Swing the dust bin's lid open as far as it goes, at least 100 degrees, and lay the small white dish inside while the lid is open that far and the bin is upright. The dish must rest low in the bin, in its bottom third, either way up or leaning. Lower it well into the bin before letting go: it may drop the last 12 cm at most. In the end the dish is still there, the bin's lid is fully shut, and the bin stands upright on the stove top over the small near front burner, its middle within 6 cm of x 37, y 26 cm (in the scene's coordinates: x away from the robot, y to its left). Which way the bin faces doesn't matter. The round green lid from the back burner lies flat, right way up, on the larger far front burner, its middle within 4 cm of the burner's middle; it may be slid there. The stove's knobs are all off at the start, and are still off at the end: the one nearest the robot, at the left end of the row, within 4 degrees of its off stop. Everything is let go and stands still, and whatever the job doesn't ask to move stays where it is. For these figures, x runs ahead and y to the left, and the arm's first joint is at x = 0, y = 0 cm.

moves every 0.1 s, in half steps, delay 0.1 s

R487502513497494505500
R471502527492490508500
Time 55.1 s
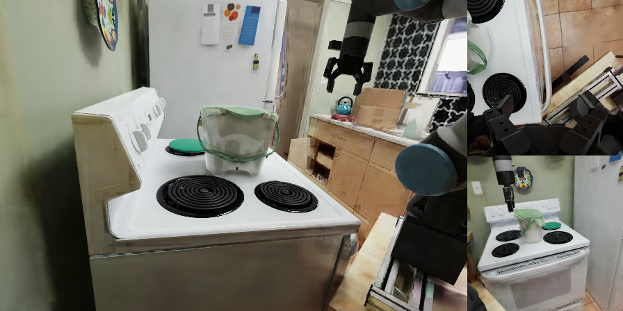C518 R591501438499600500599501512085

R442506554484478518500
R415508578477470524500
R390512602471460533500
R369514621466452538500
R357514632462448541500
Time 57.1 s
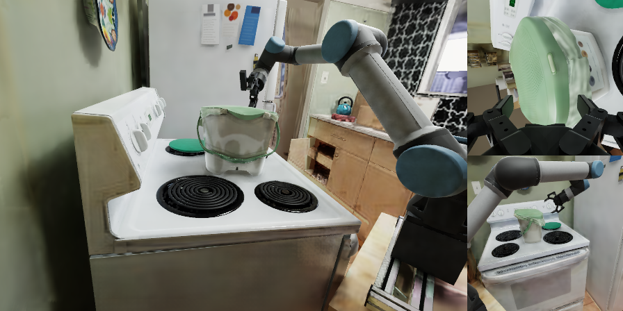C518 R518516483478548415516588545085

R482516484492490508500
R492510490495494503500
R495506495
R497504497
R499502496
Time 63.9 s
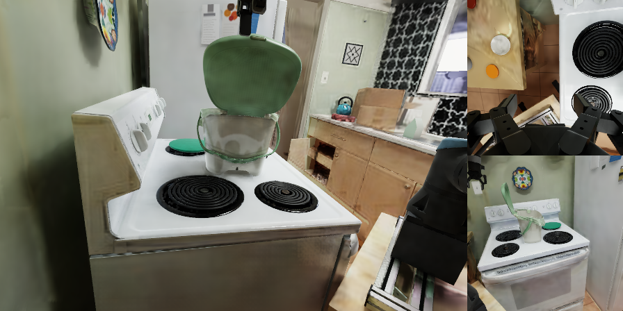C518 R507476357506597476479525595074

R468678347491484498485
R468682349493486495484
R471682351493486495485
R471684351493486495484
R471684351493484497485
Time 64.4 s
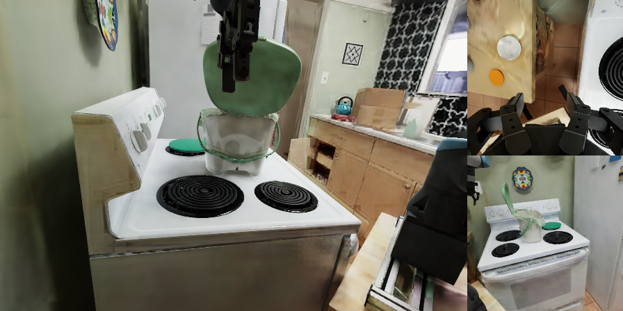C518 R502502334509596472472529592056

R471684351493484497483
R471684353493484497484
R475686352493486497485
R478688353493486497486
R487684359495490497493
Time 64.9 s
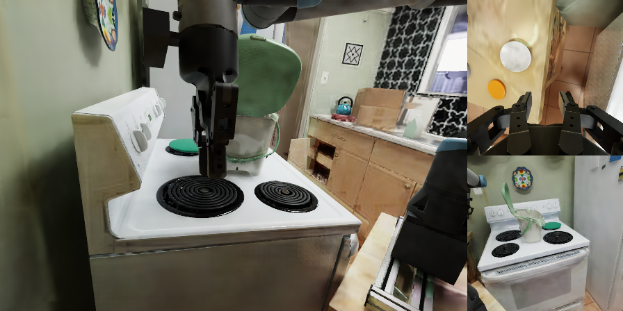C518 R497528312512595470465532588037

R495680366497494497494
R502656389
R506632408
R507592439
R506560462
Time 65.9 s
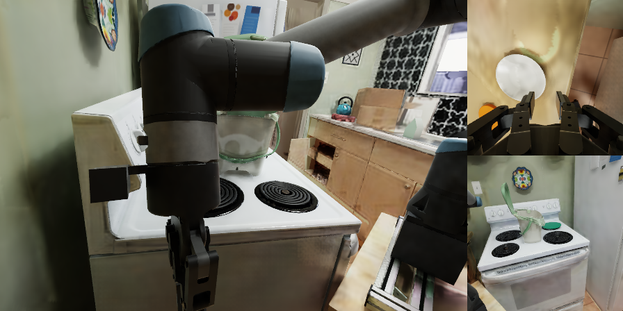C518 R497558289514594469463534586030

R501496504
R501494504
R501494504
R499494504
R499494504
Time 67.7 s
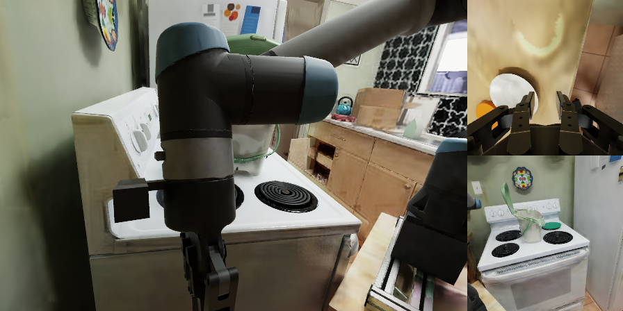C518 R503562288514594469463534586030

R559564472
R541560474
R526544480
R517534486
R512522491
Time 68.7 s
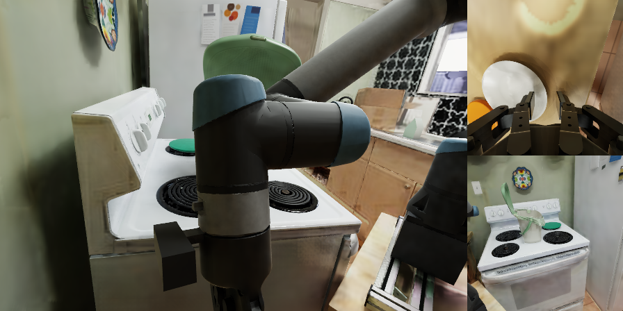C518 R512572284514594469463534586030

R502506498500500500470
hold
R500500500500500500482
R500496502500500500486
R500496502500500500486
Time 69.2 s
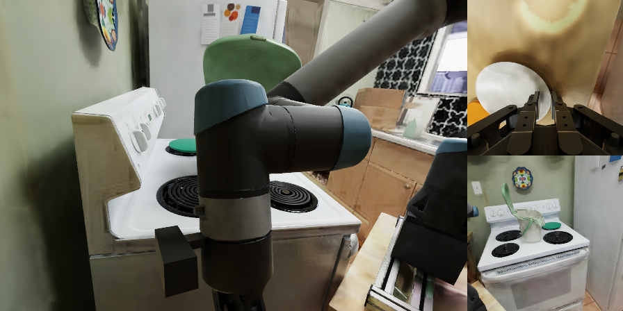C518 R512573284514594468463535586014

R500496502500500500486
R500496502
R501496504
R501496504
R501496504
R501496504
R501496504
R499496504
R499496504
R499496504
R501478504
R501458504
R499426504
R498400502500500500488
R511372532500492502489
R526352562499486504491
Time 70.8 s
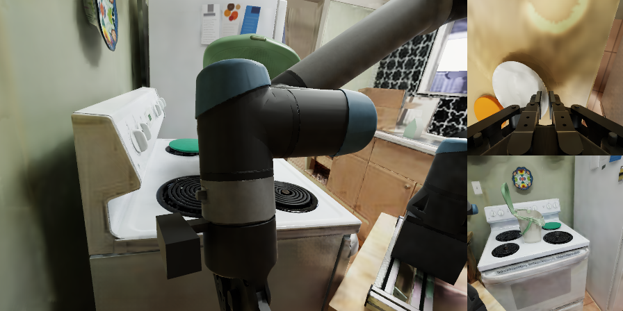C518 R513567284515594468463535586009

R548352606499476506492
R564360639498470509494
R578372665498464511494
R587380679496462511494
R593386686496460511494
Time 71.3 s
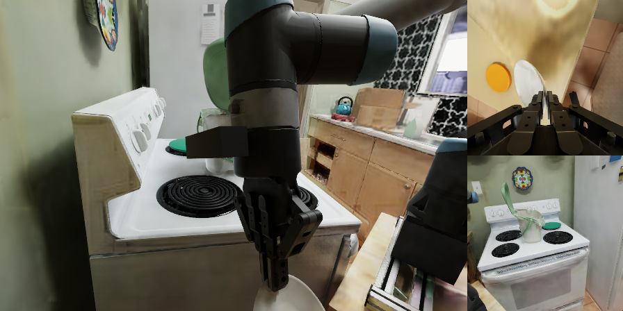C518 R520547299516594470452534581006

R595390688496458511494
R598392689496458511494
R598394689496458509494
R598394689498458509494
R600394689498458509494
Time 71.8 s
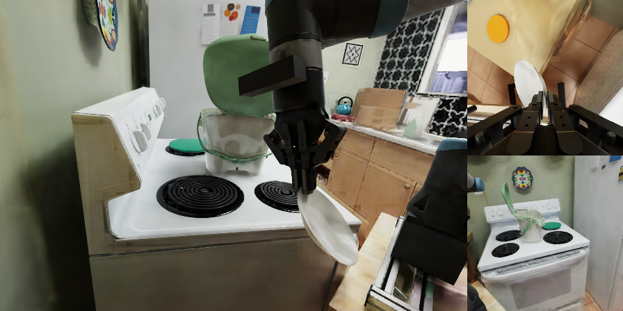C518 R534531327518594471434533567006

R600394689498458511494
R600394689496458511494
R601396688496458511494
R601396688496458511494
R601396688498458509494
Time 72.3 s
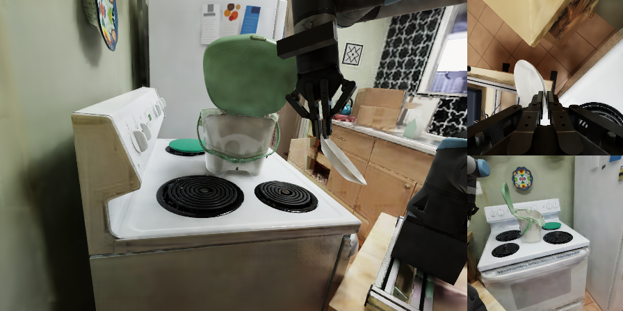C518 R548516355519595474419530551006

R601396688498458509494
R600396689498458509494
R598394691498458511494
R587400696496458511494
R578406702496456511494
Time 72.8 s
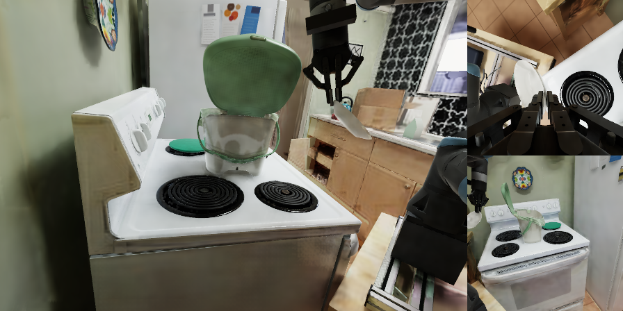C518 R562502383520595476409527531006

R561416710498458511494
R546426717498460511494
R523442722498464509494
R505456726498466509494
R485470727497468507494
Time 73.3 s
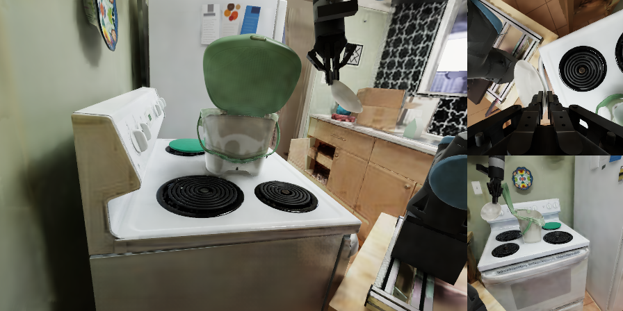C518 R570491414520596479403523510006

R469482728499470506494
R438492717499470506494
R410500704500468508494
R367510659499476506494
R335516617501482506494
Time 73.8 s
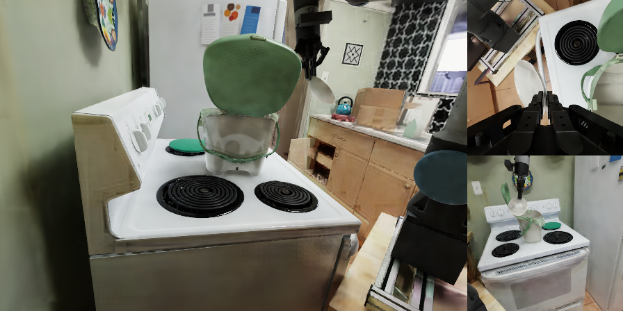C518 R563490447520596481402519494006

R309520561501490504494
R292524516
R283524483
R279526463
R285524454
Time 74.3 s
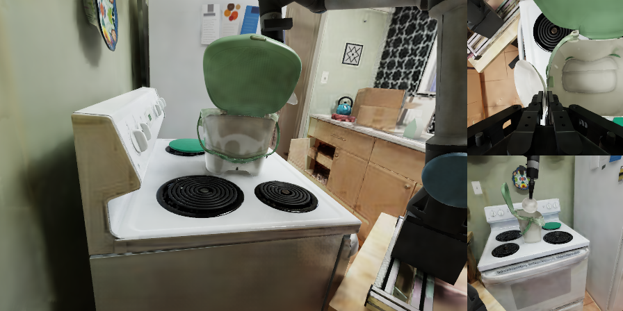C518 R535494456520596482402518488006

R292524450
R324520457
R356514462
R404508474
R441502484
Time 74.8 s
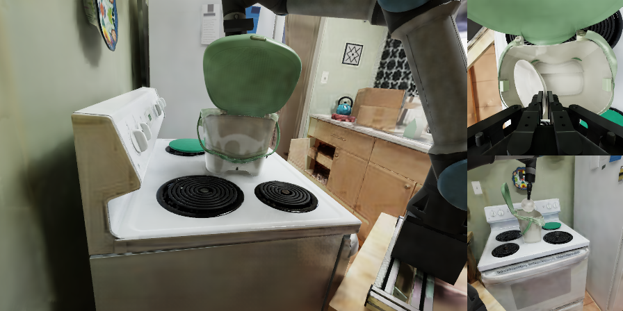C518 R506498450520596482402518488006

R470498492
R485494497
R494492499
R498492500
R500492500
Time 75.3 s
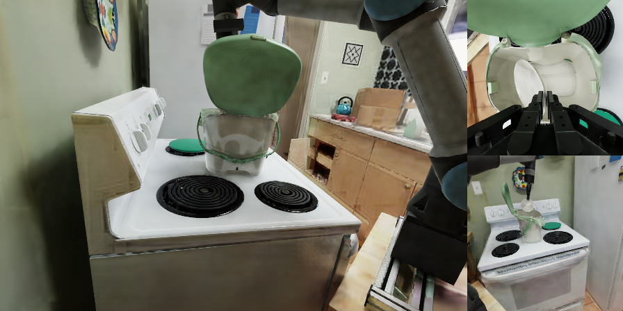C518 R500499448520596482402518488006

R502494500
R502496500
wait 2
R502518502
R500538502
R501582504
R501620504
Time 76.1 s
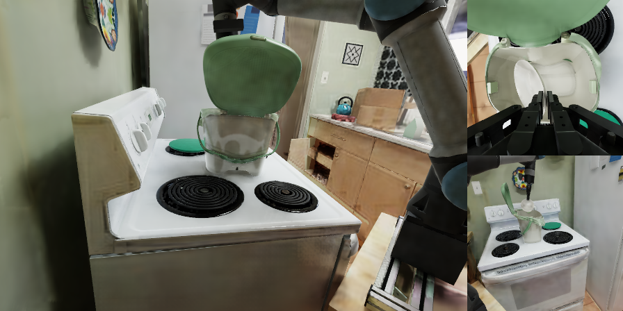C518 R500500448520596482402518488006

R501660506
R503686505
R503698505
R503704505
R505682503
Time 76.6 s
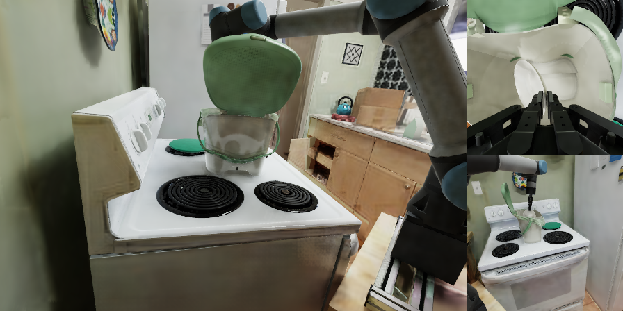C518 R499523449519597482402517488006

R505662503
R505632503
R505610503
R505594503
R505584503
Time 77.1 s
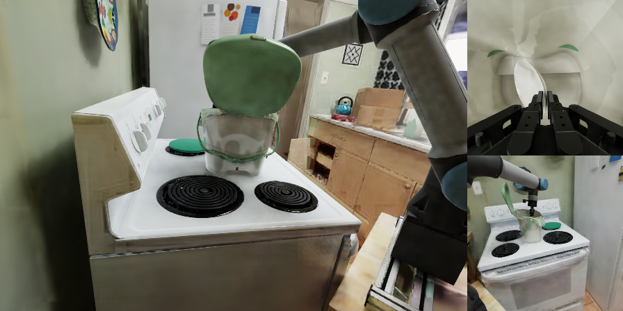C518 R499545449519597482402517488006

R504564501
R504544501
R504528501500500498528
R504518501500500498528
R504514501500500498528
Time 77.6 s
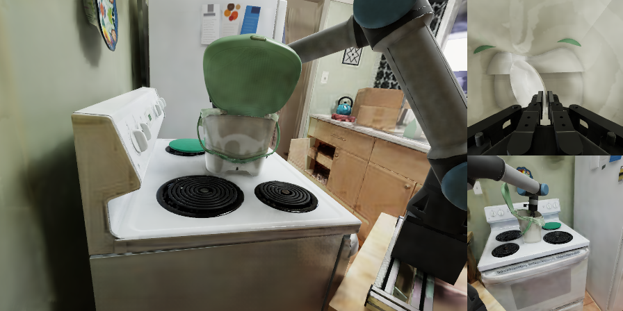C518 R499552449519597483402517488006

R506514501500500498528
R504512501500500498519
R504508501500500498505
R502504502
hold
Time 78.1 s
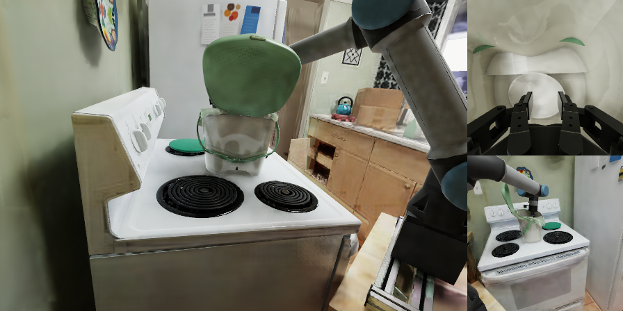C518 R500554449520596482402518488034

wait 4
R498496500
R498496500
R498496500
R498496500
R500476500500506502500
R500456500502512500500
R504408499504524499500
R506368499504536499500
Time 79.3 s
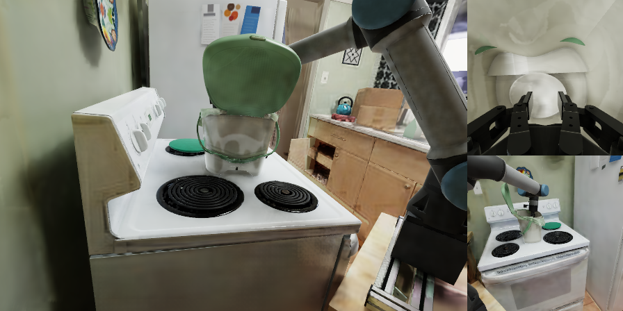C518 R500552449520596482402518490034

R510346506508552498500
R513336511510564498500
R514356517512580497500
R515376521513590495500
R516398527513598495500
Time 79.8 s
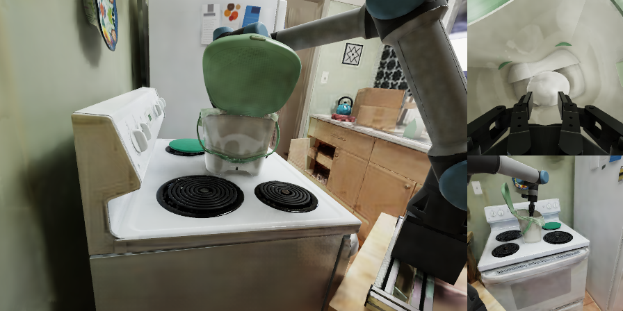C518 R501532450516597481404520518034

R515414531513604495500
R515428538515606495500
R514440544515608495500
R515456558515608495506
R514468573515608495506
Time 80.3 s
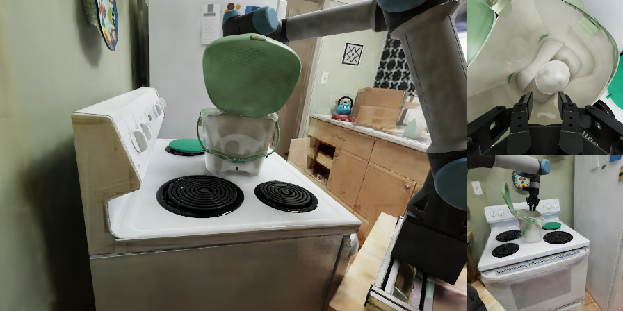C518 R504520455509598481427520566034

R514484583515606495511
R514498589515602495511
R510504582514586497508
R509508570510572498507
R507510548508548498500
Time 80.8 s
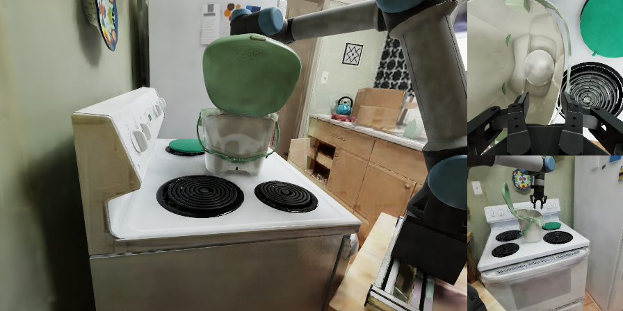C518 R505517467503599486472515595045

R505510530504530499500
R503508516502516498500
R502508508500508498500
R501508504
R500506502
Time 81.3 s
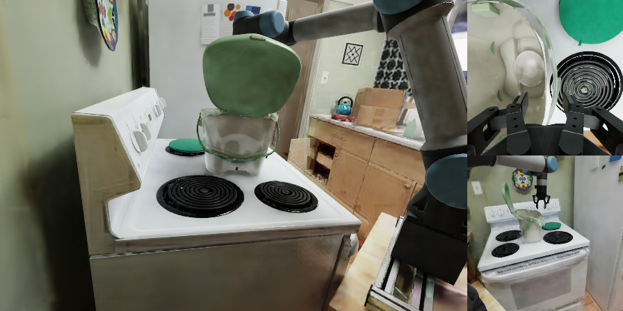C518 R506518472501599488488512598047

R500504502
hold
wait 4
R495518497500496502500
R493538495500494502500
R492562493500494502500
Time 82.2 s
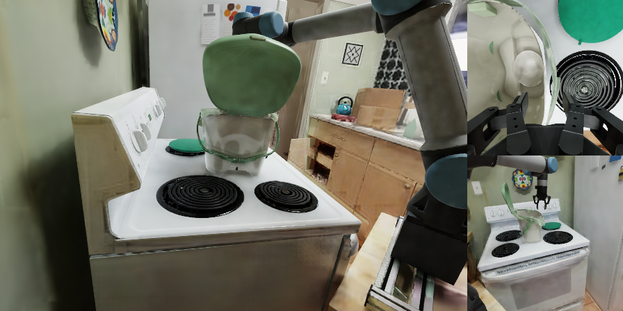C518 R506519473502599487488513598047

R493580489
R495588487
R497588486
R499568488
R500548490
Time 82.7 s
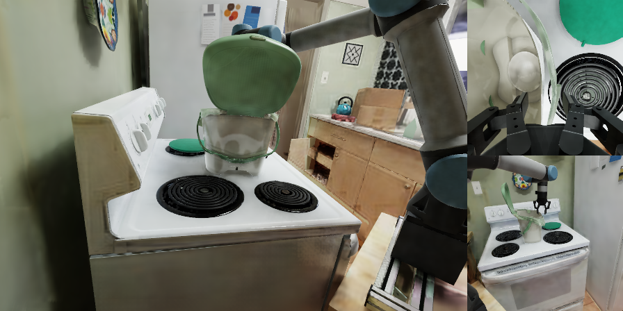C518 R505529472501599488486512598047

R500530490500498498460
R498518492500498498460
R498512492500498498460
R499508494
R499504496500500500465
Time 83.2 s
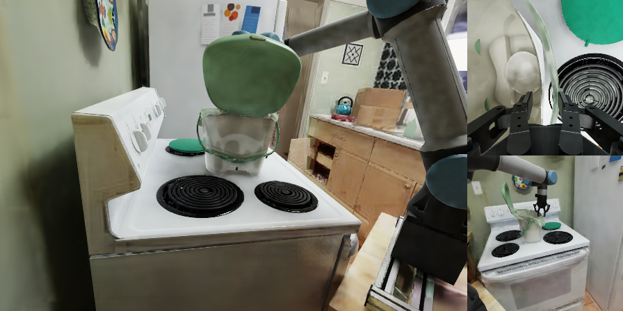C518 R505534471502599488486513598028

R500502498500500500479
R500500500500500500492
R500498500500500500493
hold
hold
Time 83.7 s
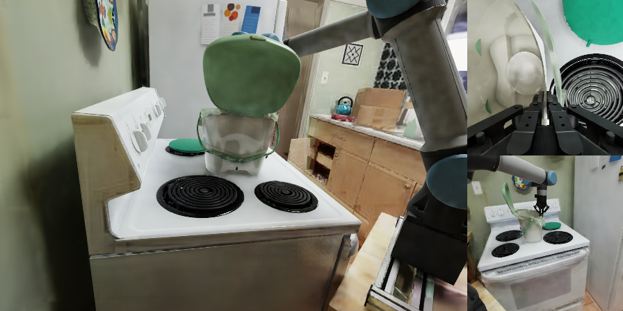C518 R505535471502599488485513598004

R500480500
R500462500
R516452488500508500496
R528444477500518502496
R557448454500536502496
R583458432500552502496
R604468415500566502496
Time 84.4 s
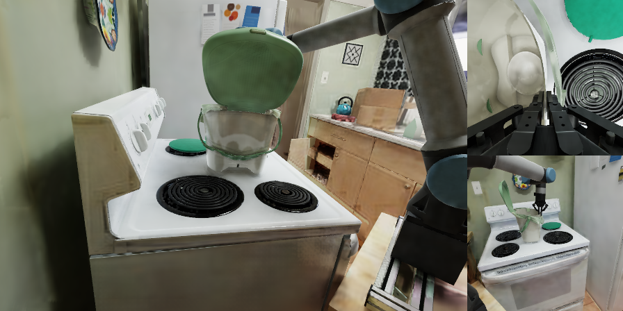C518 R508530468502599487492513599004

R616476402502572502496
R622482395502576502496
R623484389502576502496
R620488385502576502496
R617488384500576502496
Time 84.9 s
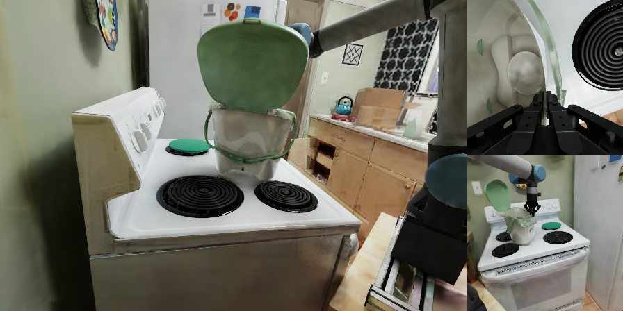C518 R525528453498599488527512595004

R615490380500576502496
R612490377500574502496
R607490376501574504496
R605490372503574503496
R600492369503572503496
